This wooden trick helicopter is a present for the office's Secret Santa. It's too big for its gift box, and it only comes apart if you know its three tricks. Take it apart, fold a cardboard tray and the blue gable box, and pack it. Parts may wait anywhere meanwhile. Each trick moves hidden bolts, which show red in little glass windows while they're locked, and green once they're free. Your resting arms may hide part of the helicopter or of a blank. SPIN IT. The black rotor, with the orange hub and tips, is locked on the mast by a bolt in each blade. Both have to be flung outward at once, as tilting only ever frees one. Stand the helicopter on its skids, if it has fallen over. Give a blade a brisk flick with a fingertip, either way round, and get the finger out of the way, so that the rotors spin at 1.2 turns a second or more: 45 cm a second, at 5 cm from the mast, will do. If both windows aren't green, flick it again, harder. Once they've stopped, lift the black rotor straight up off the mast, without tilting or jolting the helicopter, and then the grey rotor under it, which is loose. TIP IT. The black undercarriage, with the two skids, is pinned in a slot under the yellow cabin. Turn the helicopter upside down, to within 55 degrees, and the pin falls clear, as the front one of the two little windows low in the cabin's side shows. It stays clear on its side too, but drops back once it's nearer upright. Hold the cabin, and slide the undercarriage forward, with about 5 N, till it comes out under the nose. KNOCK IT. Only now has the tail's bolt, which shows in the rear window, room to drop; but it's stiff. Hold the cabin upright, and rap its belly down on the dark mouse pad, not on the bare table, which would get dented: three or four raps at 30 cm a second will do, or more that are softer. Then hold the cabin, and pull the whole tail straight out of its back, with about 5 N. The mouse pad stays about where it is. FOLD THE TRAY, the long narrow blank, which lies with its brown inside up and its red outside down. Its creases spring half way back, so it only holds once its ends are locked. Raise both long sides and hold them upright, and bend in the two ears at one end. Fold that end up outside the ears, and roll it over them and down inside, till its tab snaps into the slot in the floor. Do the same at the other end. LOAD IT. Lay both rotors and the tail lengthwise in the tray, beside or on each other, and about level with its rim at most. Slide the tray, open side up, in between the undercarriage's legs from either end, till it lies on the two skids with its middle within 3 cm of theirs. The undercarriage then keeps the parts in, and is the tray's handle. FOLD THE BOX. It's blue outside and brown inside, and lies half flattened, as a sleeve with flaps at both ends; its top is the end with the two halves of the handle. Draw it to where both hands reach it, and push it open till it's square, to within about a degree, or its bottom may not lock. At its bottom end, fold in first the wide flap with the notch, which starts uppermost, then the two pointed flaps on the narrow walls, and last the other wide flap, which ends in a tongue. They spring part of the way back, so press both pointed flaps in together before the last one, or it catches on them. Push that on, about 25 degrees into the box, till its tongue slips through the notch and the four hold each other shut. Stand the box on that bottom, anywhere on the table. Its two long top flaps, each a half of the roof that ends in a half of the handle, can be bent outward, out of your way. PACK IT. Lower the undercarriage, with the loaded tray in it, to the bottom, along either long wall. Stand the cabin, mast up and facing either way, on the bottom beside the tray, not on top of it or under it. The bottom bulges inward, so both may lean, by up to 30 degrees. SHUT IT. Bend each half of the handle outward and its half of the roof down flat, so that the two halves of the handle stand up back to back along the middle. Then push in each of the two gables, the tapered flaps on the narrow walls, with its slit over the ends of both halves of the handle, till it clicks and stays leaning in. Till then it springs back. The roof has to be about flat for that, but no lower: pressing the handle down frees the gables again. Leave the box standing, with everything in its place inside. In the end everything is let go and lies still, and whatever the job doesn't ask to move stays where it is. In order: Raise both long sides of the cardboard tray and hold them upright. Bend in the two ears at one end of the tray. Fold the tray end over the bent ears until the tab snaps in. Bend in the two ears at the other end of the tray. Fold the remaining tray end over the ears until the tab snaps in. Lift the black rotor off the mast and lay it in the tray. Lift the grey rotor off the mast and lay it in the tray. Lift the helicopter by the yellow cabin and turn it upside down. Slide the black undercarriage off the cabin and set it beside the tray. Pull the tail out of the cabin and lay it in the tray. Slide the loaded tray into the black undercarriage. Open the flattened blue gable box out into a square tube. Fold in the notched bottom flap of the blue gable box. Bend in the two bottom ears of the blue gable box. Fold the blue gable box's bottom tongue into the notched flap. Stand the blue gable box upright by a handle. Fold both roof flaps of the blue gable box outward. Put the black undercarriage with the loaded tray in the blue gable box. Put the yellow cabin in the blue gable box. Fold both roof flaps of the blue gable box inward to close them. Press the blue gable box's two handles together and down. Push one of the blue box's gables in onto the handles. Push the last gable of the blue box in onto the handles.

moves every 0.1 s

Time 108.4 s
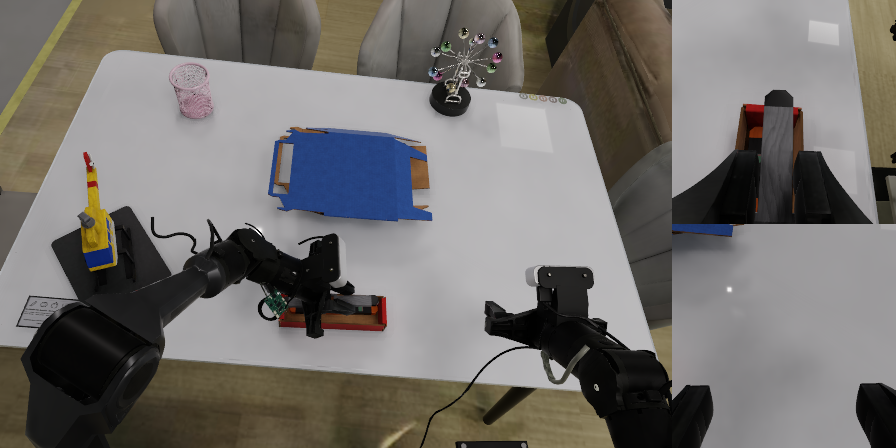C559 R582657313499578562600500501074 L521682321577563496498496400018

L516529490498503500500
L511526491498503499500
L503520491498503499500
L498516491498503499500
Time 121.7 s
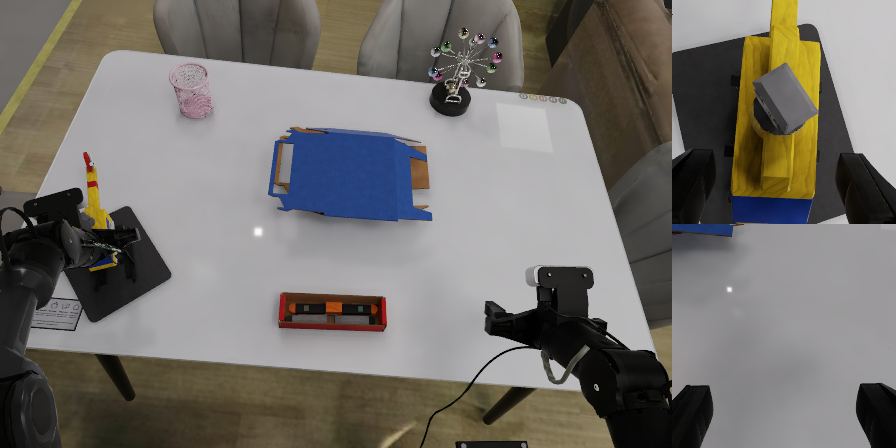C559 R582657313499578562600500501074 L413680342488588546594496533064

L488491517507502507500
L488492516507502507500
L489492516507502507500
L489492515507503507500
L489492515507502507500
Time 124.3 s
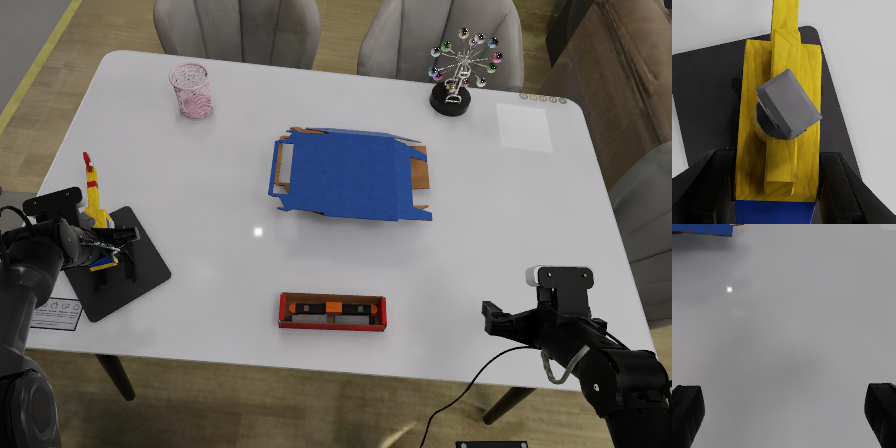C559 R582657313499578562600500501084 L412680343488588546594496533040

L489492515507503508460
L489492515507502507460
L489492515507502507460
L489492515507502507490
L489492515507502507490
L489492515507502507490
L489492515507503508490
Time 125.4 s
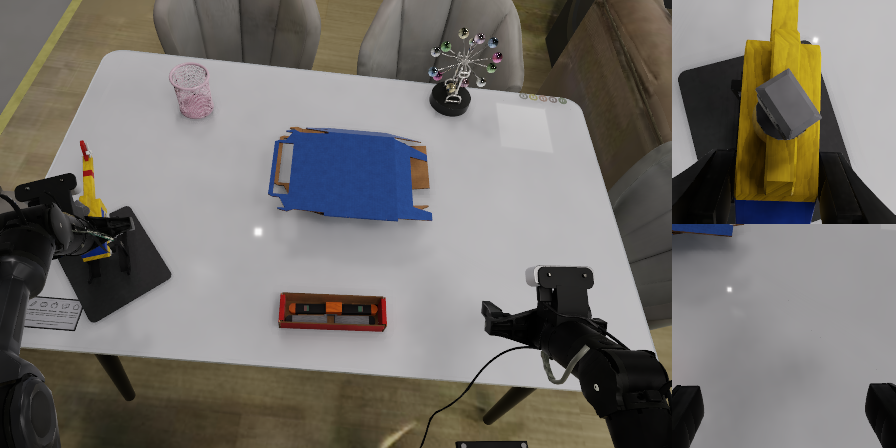C559 R582657313499579562600500501084 L412672345487587547596498529040

L506446541517523521490
L514453550520531527490
L519455556523535532490
L522453560525536534490
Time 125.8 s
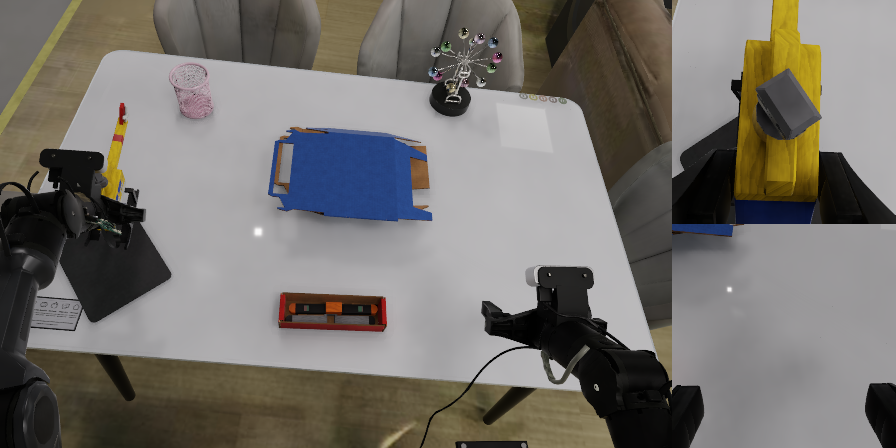C559 R582657313499579562600500501084 L417664355488579560599517498040

L524450560527535535490
L527446558528534536490
L531441555530532537490
L534437552532530537490
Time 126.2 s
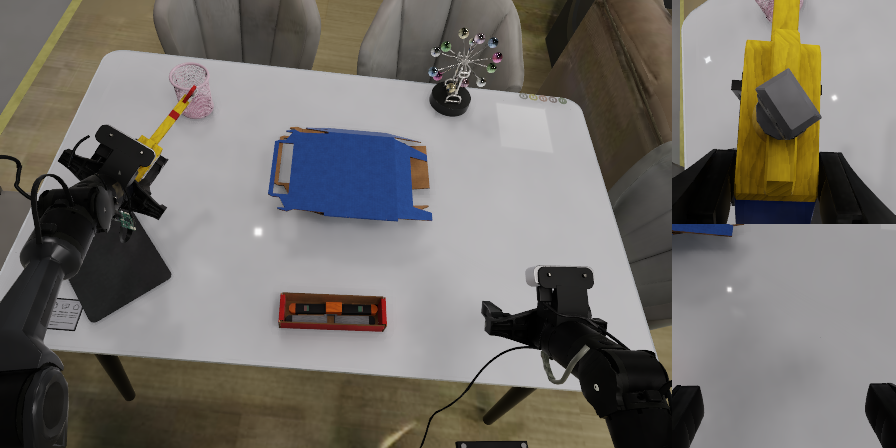C559 R582657313499579562600500501084 L427660368492565576580549466040

L537432548534528538490
L540427544536527539490
L545423539537526539490
L549419534539524539490
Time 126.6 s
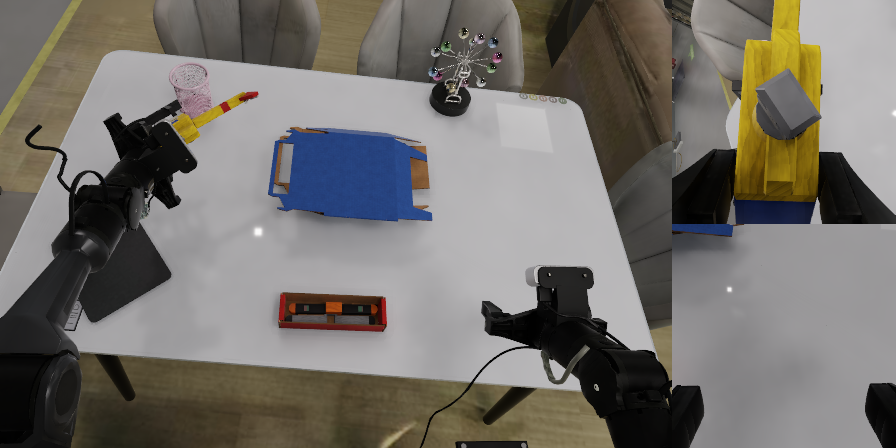C559 R582657313499579562600500501084 L439653379500546589541581458040

L553416527542522537490
L554414521543520534490
L560412512545521532490
L565411505546522531490
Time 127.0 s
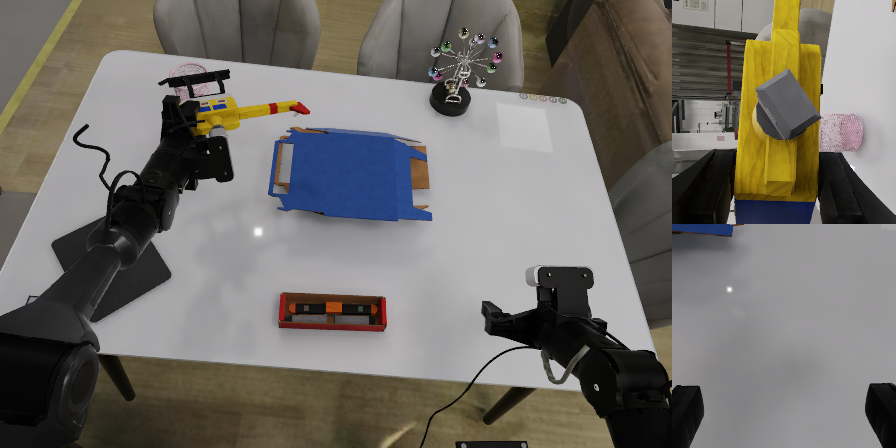C559 R582657313499579562600500501084 L455644385513524596498597476040

L571412496547523528490
L574412488548523525490
L575414478548523521490
L575416470548524519490
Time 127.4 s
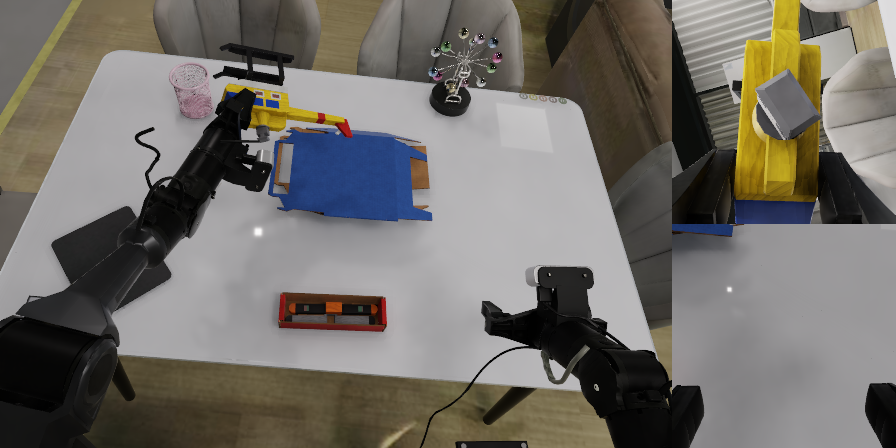C559 R582657313499579562600500501084 L476635385535501594466593511040

L575419460548524516490
L574422453547525513490
L571427445547525510490
L568430440546526507490
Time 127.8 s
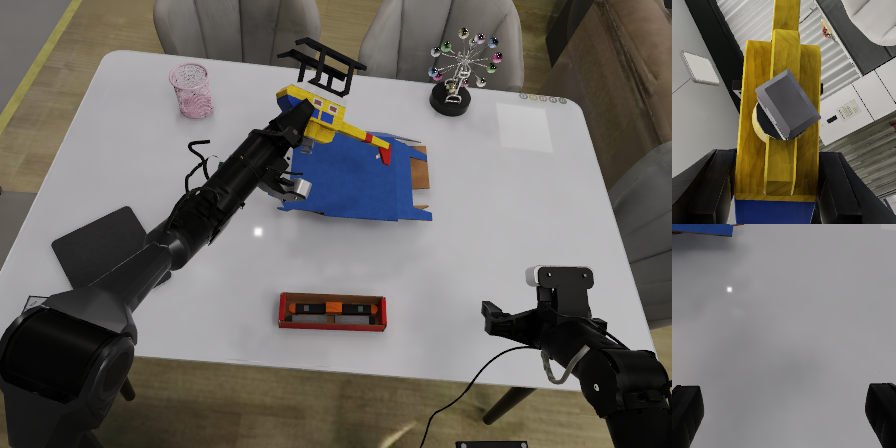C559 R582657313499579562600500501084 L495628378556485581455577545040

R489480508503508508500 L560434437543525504490
R478460517507515515500 L554438436540524501490
R469445521510520522500 L537443445533519497490
R468441520511522524500 L523447455526514493490
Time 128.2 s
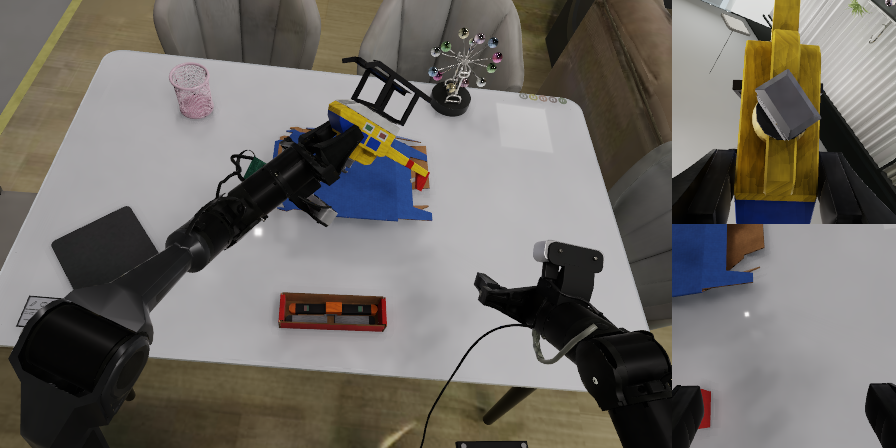C559 R576647317497574567598514489084 L513622366576473559460553575040

R468440515512521527500 L518457462515512492490
R468439513512521528500 L518465465507511492490
R471442509512519528500 L530478457497512495490
R474445507511517528500 L540489450489514498490
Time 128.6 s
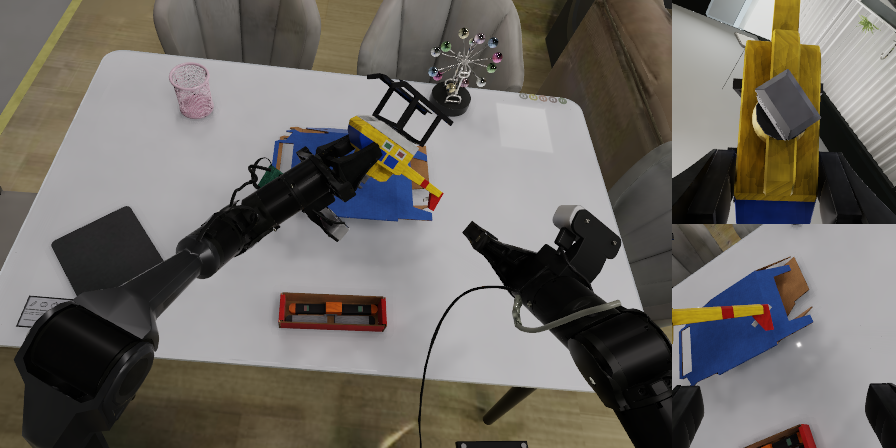C559 R563628322492563577584546472084 L520624361581476554463551578040

R483457505509513521500 L543495443486514500490
R489467504508509515500 L542496441485514500490
R497481503506505506500 L533491445488512498490
R502489502504503500500 L526486450490510496490
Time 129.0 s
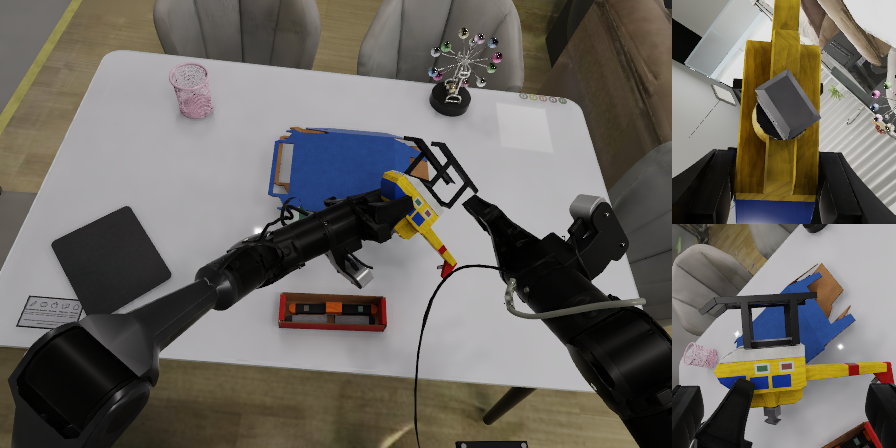C559 R557618323488555583567566466084 L534638345587503549460563566040

R504492502504501497500 L517477459494508493490
R505493503504501496500 L512470467498507491490
R505493503504500496500 L508463475502507489490
R505493503504500496500 L506459480504507488490
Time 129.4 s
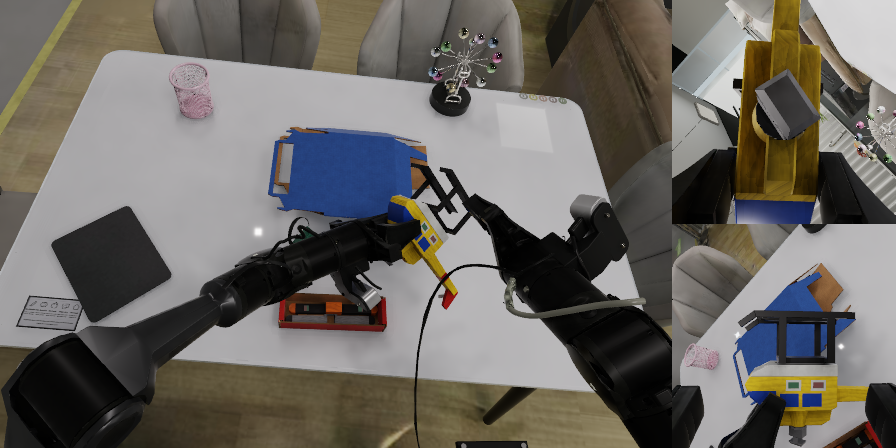C559 R557618323488555583566566466084 L536643339587512548457566561040

R505493503504500496500 L505457482505506487490
R504493502504500496500 L504456483505506486490
R504493502504500496500 L504455483506506486490
R504493503504500496500 L504455484506506486490
R505493503504500496500 L504455484506506486490
R505493503504500496500 L504455484506506486490
R505493503504500496500 L504455484506506486490
